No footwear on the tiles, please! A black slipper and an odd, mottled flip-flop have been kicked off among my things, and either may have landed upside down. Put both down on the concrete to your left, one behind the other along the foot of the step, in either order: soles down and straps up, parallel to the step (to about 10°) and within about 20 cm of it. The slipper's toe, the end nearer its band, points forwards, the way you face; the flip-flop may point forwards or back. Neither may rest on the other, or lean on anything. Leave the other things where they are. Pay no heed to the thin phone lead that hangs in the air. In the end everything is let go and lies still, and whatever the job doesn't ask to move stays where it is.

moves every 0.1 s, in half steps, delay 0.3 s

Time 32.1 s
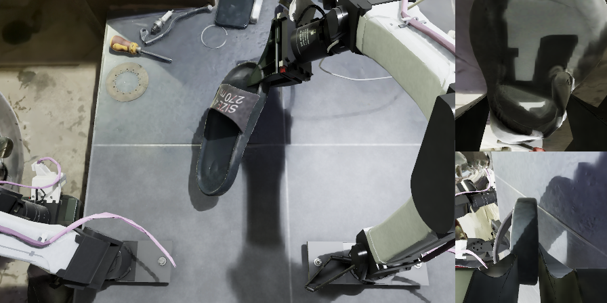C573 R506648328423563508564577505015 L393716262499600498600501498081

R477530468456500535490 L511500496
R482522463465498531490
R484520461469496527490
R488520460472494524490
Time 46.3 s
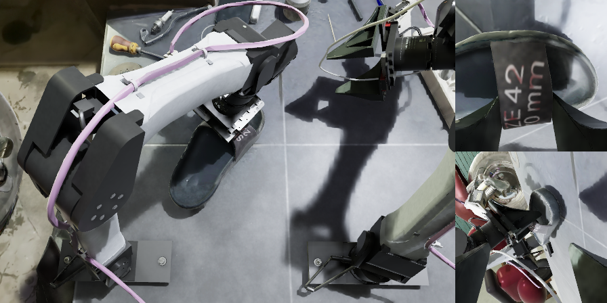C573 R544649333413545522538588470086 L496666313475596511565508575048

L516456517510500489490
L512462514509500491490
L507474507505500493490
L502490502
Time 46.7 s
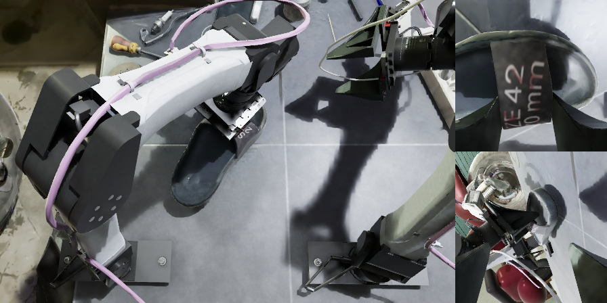C573 R544649333413545522538588470086 L497664314477596513565506575048

hold
hold
hold
L480498509498498502490
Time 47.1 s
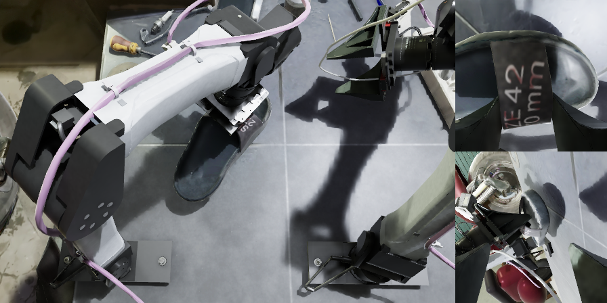C573 R544649333413545522538588470086 L498660315480597516566501576048

L458496520498492502490
L434492530497488504490
L424488534497486504490
L418488533497486506490
L439492525499490504490
L439494525499490506490
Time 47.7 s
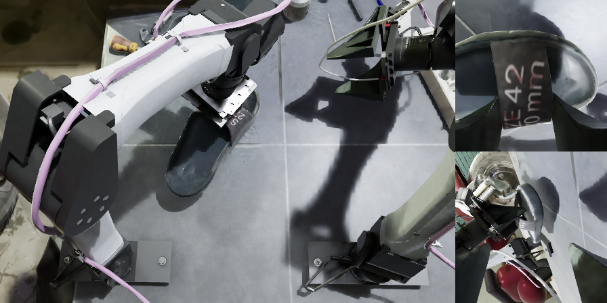C573 R544649333413545522538588470086 L492659319478597513561503579048

L431492525499490506490
L416490531499486506490
L435490526501490506490
L435490526503492507490
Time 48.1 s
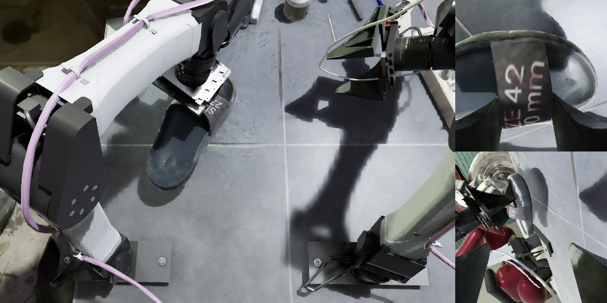C573 R544649333413545522538588470086 L481658323476597509554505584048

L428490529503490509490
L415490535501486508490
L430492529501490508490
L431498527501492508490
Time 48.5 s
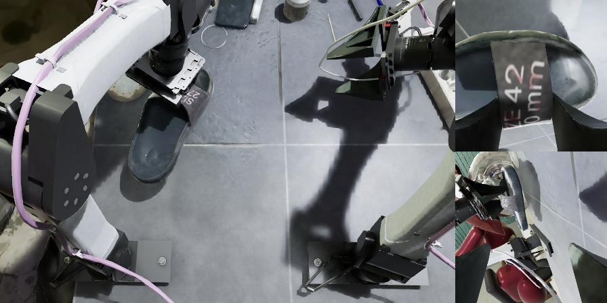C573 R544649333413545522538588470086 L471657327475597506547507588048

L427504527499490508490
L414506533496488510490
L431508525496490510490
L431516523494492509490
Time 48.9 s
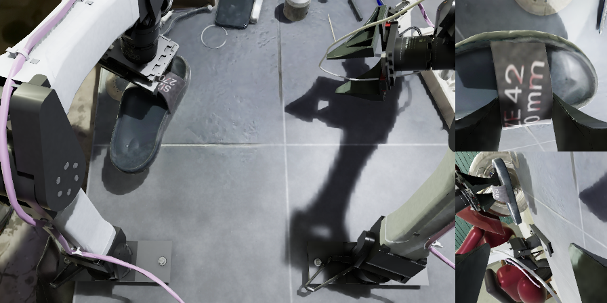C573 R544649333413545522538588470086 L460655332473596506539506592048

L425520524492492509490
L412520532495488507490
L429520523495492507490
L431520523495494507490
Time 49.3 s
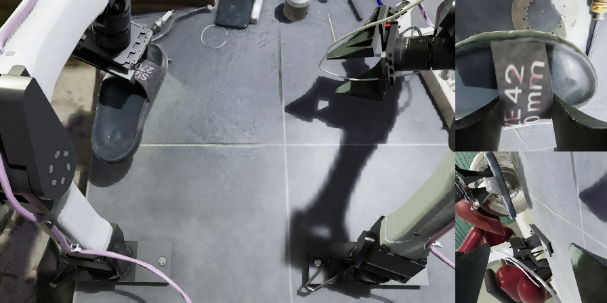C573 R544649333413545522538588470086 L449653337472596506532504595048

L426518529495492507490
L414520533495490505490
L429522523495492505490
L432524521495494505490
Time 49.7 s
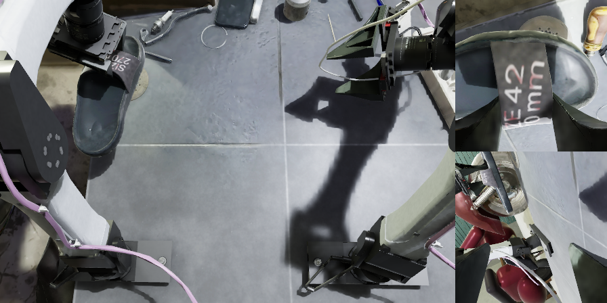C573 R544649333413545522538588470086 L438652341471596504526503597048

L427524527497494504490
L416524533497492504490
L431526523496494501490
L437534526496494499490
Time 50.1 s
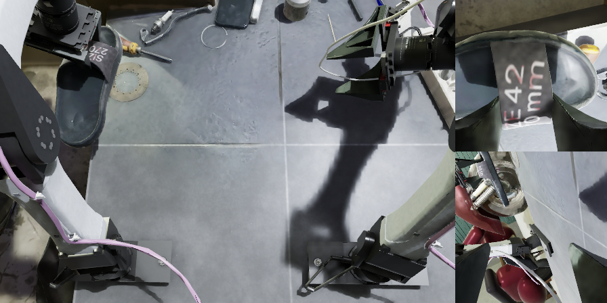C573 R544649333413545522538588470086 L427652345471595504520502598048

L436542532496492497490
L425548538497488493490
L443546527497492495490
L456560523495492493490
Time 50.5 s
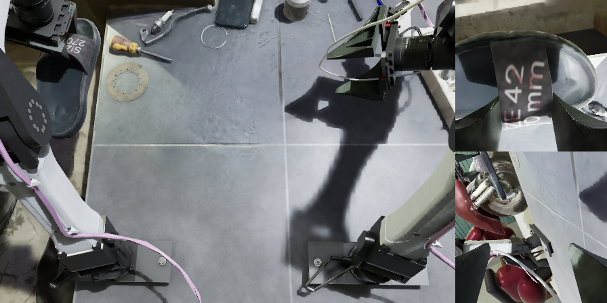C573 R544649333413545522538588470086 L416652350470595504514501599048

L463574528493490491490
L473572528493492491490
L477590517493492493490
L480596511495494495490
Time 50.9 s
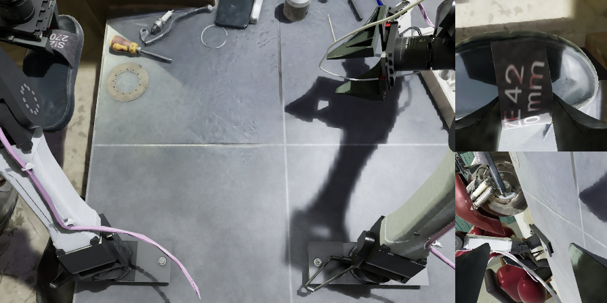C573 R544649333413545522538588470086 L406656355472596503508500600048

L487582508496496497490
L491602491488496496490
L492618485486498496490
L495608483487498494490
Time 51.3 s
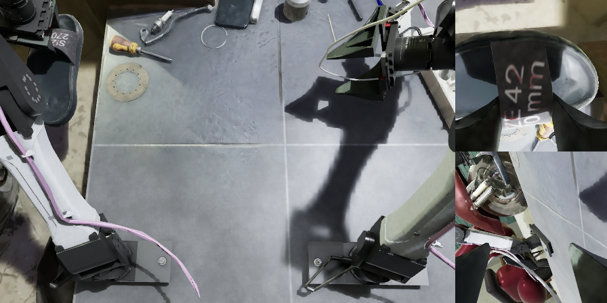C573 R544649333413545522538588470086 L402664360473596504505497600048

L496614475485498493490
L495618479486498496490
L497604479486498496490
L501614470485500495490
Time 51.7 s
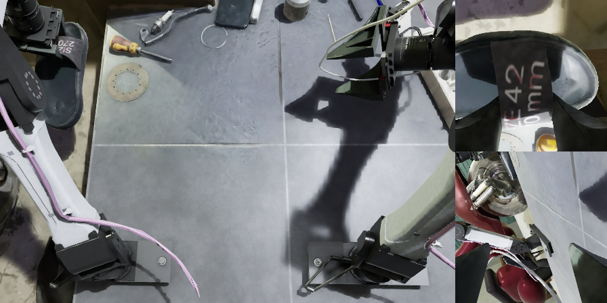C573 R544649333413545522538588470086 L401674362473596504505497600048

L501620472486500496490
L501604472486500496490
L502612464483500495490
L501612468486500496490
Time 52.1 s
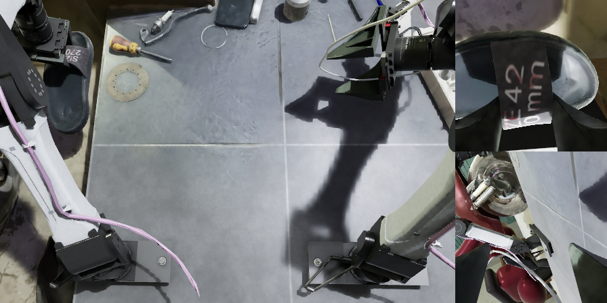C573 R544649333413545522538588470086 L400685363473596505504496600048

L501602470488500496490
L504600462485502495490
L506592462486502496490
L505588466486504496490
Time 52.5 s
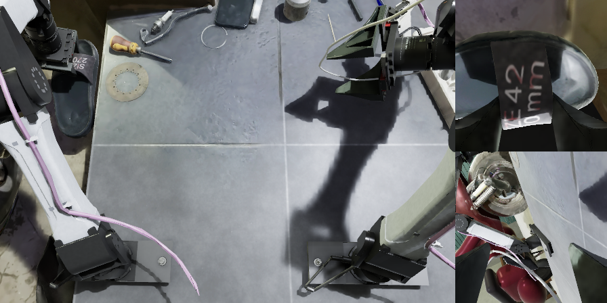C573 R544649333413545522538588470086 L399695364473596505504496600048

L506584462485504495490
L506576462486504496490
L505570466488502496490
L505564466488502496490
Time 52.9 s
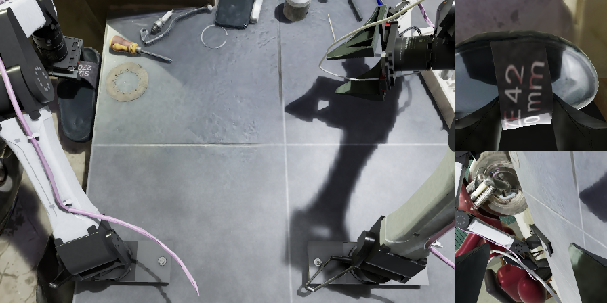C573 R544649333413545522538588470086 L399702363473596504506497600048

L506568464486500496490
L506570462486500496490
L506568464488500496490
L505560466488500496490
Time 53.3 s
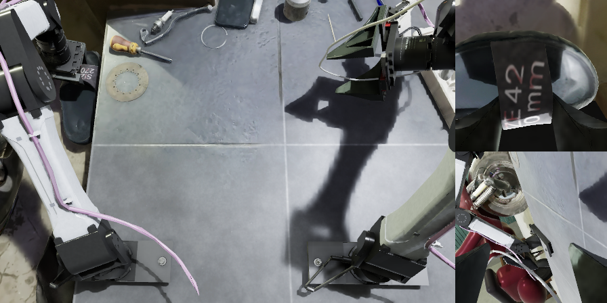C573 R544649333413545522538588470086 L399706363473596505507497600048

L506554464488500496490
L506552464488500496490
L506550464488500496490
L506550464488500496490
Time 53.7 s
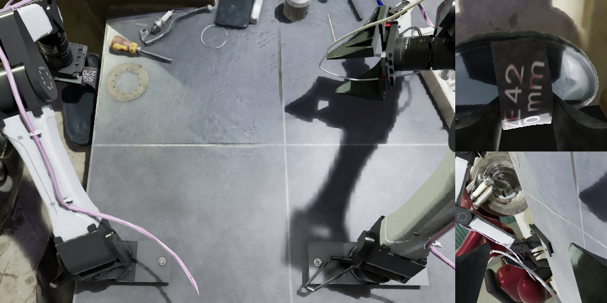C573 R544649333413545522538588470086 L399708363474596505507497600048

L506550464488500496490
L505544466488500496490
L504528478492500497490
L501508494
hold
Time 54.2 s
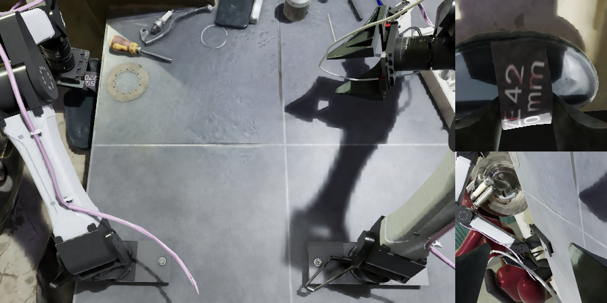C573 R544649333413545522538588470086 L400712361475597502507500600048

hold
L500500500500500500540
L500500500500500500540
L500500500500500500533
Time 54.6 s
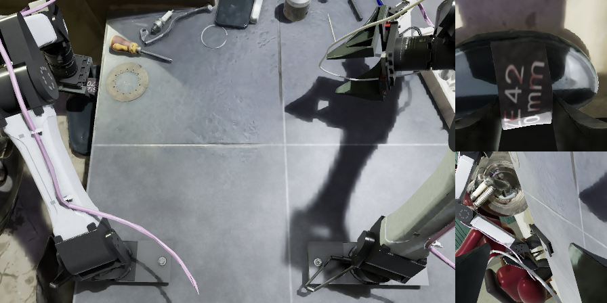C573 R544649333413545522538588470086 L400715359475597500507502600048

hold
hold
hold
hold
